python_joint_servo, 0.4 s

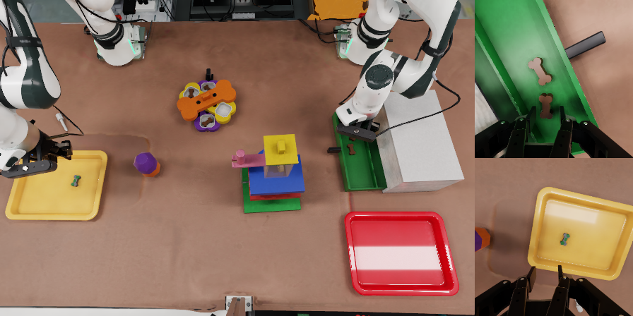R joints -34 11 32 -118 -10 123 -9, 557 -555 195, -7 -5 -100, 23 -97 4, 40. L joints -25 6 9 -153 19 156 -11, 386 436 36, -1 14 -99, -38 -92 -12, 40. Camera 874 25 1039, -35 -3 -93, -1 100 -2
right.servo_j([-0.587, 0.192, 0.559, -2.054, -0.167, 2.149, -0.153])
right.gripper.move(0.040)
left.servo_j([-0.440, 0.110, 0.162, -2.672, 0.336, 2.729, -0.199])
left.gripper.move(0.040)

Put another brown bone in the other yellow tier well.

right.servo_j([-0.542, 0.242, 0.658, -1.977, -0.167, 2.018, -0.530])
right.gripper.move(0.044)
left.servo_j([-0.442, 0.152, 0.170, -2.647, 0.352, 2.745, -0.206])
left.gripper.move(0.017)
